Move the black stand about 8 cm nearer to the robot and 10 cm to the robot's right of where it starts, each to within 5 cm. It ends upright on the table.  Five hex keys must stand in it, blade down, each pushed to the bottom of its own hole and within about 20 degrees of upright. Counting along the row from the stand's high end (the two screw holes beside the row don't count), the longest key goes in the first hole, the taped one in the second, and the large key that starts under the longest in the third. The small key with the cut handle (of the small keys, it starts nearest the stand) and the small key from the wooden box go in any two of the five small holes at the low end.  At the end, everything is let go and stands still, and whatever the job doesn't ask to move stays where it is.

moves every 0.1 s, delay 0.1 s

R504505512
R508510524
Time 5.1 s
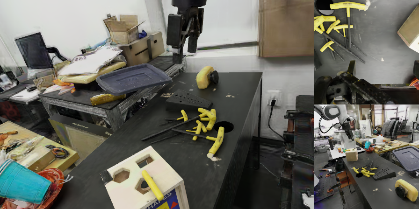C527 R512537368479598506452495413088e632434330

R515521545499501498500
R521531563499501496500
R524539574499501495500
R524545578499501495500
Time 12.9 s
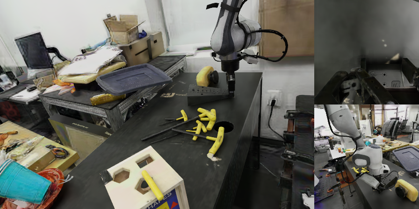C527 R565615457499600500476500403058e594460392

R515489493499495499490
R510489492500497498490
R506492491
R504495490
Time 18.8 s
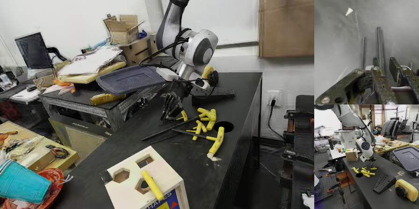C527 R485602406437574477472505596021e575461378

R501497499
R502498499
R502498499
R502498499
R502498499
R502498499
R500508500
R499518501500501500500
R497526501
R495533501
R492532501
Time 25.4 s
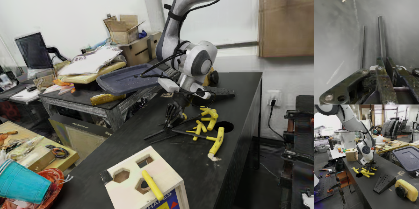C527 R486611407439576478472506596010e572466381

R533431533522469523490
R539436536531458530490
R543443537537454534490
R543450538542453535490
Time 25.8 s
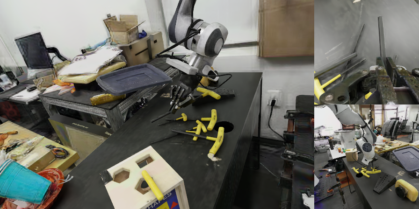C527 R496596415433570474446480582010e583457380

R541454537545453535490
R539456538549454533490
R537458540552456533490
R536459543554457531490
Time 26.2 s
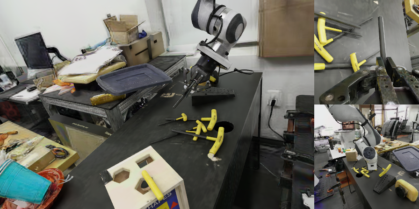C527 R511587426427560467432435534010e593453384

R535461545556458530490
R533464548558459527490
R530467551560459526490
R526471551561459522490
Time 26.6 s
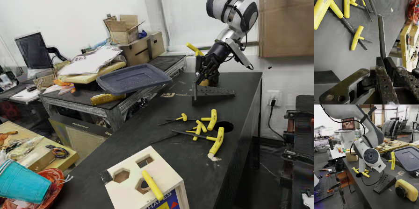C527 R525581436426558467451419468010e600451385

R522474551561458520490
R516478550561457516490
R512481550562457514490
R504487550558461510490
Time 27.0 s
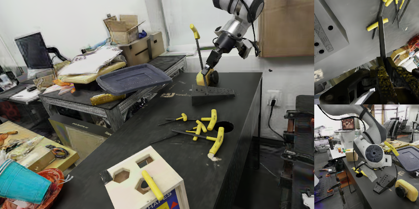C527 R534578447428564471488448415010e604451385

R499493549553465508490
R489499544538476505490
R480505540524485504490
R479504533514492503490
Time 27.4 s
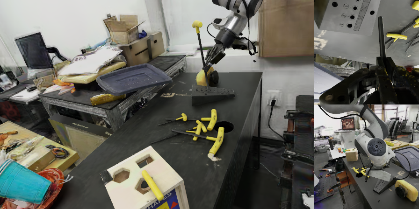C527 R537578456432571479519489402010e604451385

R482503528509495503490
R486499525507496503490
R488495523507497503490
R489492522507498503490
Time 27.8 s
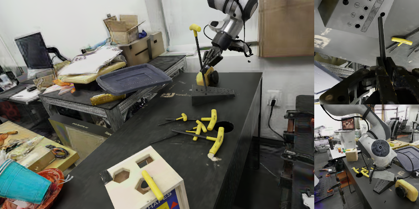C527 R535581458433572479523493403010e603453388

R489491521506498504490
R490492518505499503490
R493496513503500503490
R497499507
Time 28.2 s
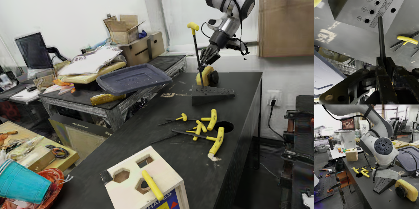C527 R532579462432571481525498403010e602454389

R500501502
hold
hold
R499498499
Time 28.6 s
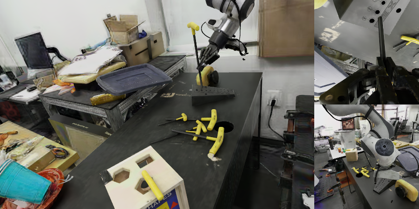C527 R532579464431571482525500403010e603455390

R499498498
R500498498
R500499498
R501499498
R501499498
R501499498
R498500501
R496500503
R493501505
R491502508
R490503509
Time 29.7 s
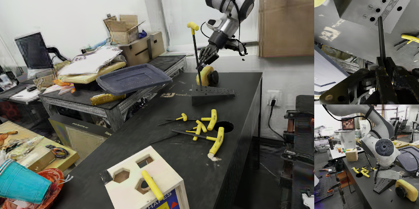C527 R531579464431570482525500403010e603455390

R490505510500500500490
R491507508
R492508506
R493508505
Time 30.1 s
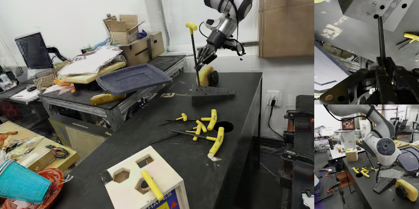C527 R530579465431570482525501403010e602455390

R493507504
R493507504
R493507504
R494506504
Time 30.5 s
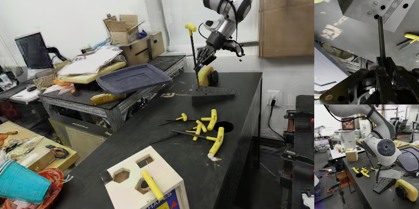C527 R529580465431570482525501403010e602456391

R495505504
R496505504
R496504505
R496504505
R496504504
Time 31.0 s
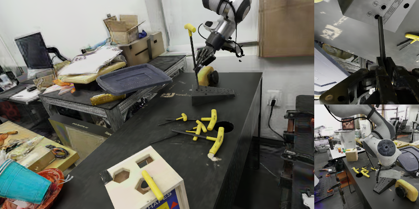C527 R528580465431570482525501403010e601456391

R497504503
R499502502
hold
hold
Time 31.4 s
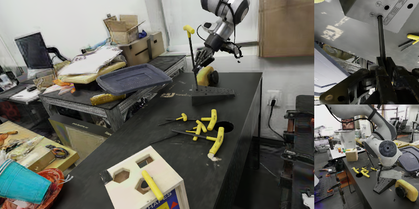C527 R527581466431570482525500403010e601458392

R502499500
R502499499
R502499498
R501499498
R501499498
R501499498
R501499498
R500500497
R499501497
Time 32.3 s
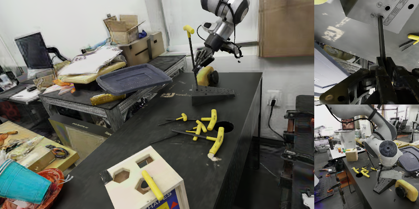C527 R527581466431570482525500403010e601458392

R498502497
R498503497
R497503497
R497504497
R498506497
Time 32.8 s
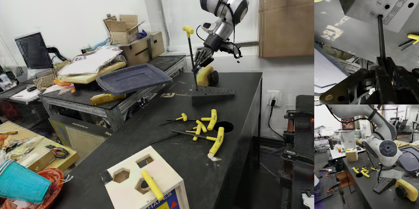C527 R526581466431570482525500403010e600458392

R499507498
R500508499
R500508500
R500507500
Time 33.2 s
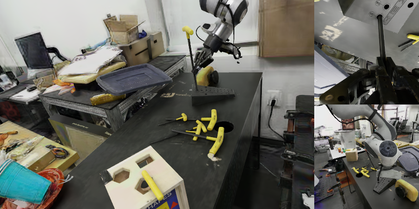C527 R526582465431570482525500403010e600458392

R500506499
R499505499
R499505500
R499504500
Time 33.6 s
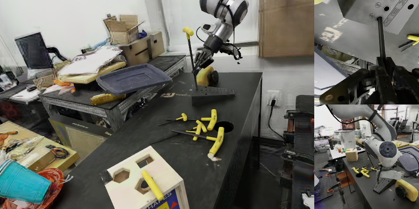C527 R526583465431570482525499403010e600458393

R499503500
hold
hold
hold
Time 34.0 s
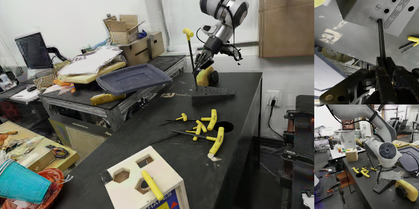C527 R526584465431570482524499403010e600459393

hold
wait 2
R500502501
R499506501
R499509502
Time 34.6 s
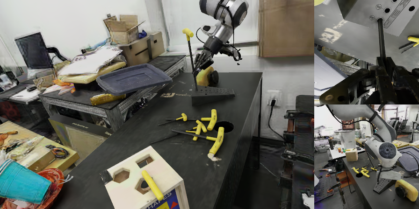C527 R526584465431570482525500403010e600459393

R499511503
R499512503
R498512504
R498512505
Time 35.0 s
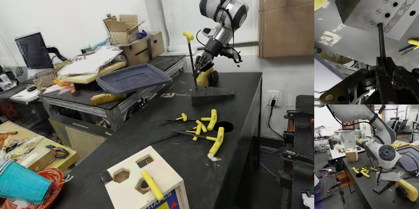C527 R526587465431570482525500403010e599460394

R498512505
R498511505
R499511505
R499509504
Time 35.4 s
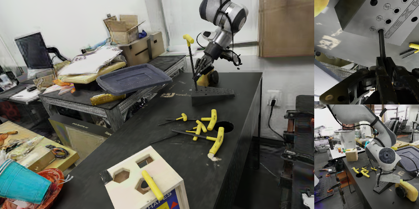C527 R526591465431570482525500403010e599462396

R500508504
R500505504
R500504504
R501503502500500500514
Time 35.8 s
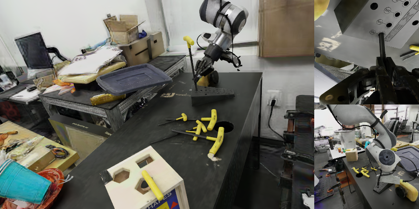C527 R526592465431570482525500403010e598463397

R502502501500500500511
R502502501500500500511
R501502501
R501502501
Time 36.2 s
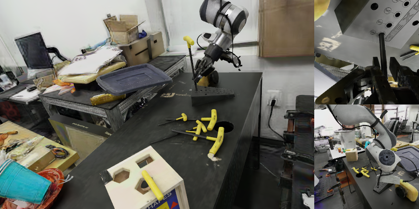C527 R526592465431570482525500403022e599463397

R501502501
R501502501
R501502501
hold
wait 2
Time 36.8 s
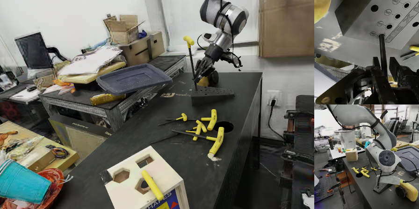C527 R526592465431570482525500403021e599463397

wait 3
R509491501
R517481503
R523473501495505497500
R526467496489510494500
R521467482476523488500
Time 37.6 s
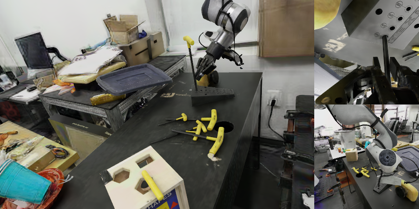C527 R529590468431571484522500402021e600462396

R516471468465533482500
R509476455458541479500
R504480448456546477500
R500484442457550476500
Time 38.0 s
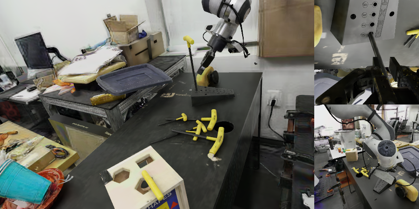C527 R532584464436575483489469406021e600457391

R500487441459553476500
R499489437461556477500
R499491435463557478500
R497492433464559481500
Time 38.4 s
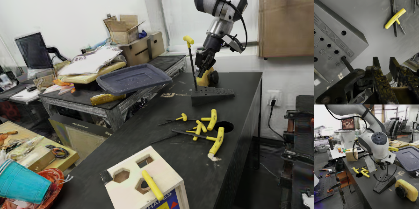C527 R528582450444581481439444444021e597450382

R495494432466561483500
R493496432467563486500
R492498431468563488500
R490500432469564491500
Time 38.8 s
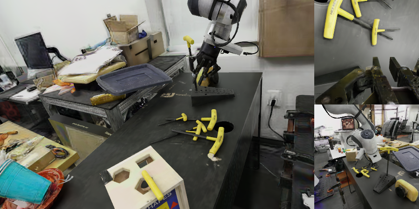C527 R523583434448584485415448508021e595445372

R490501434469564493500
R489504437470564497500
R489506440470564499500
R490509446470564503500
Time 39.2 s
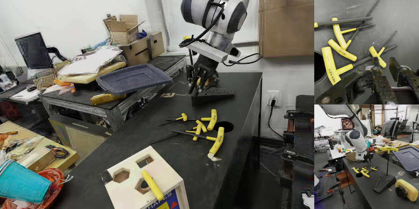C527 R516586415445584494438465570021e593443364

R490510453471561505500
R495507468478546504500
R494511473477546507500
R492515475475550510500
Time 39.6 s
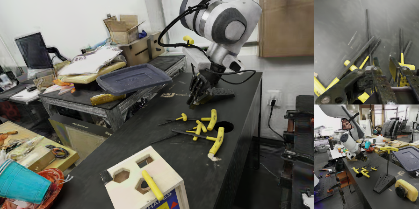C527 R512588401441580504487486598021e590443360

R488521477474553513500
R485525480475552515500
R486528491483536511500
R490530501491521507500
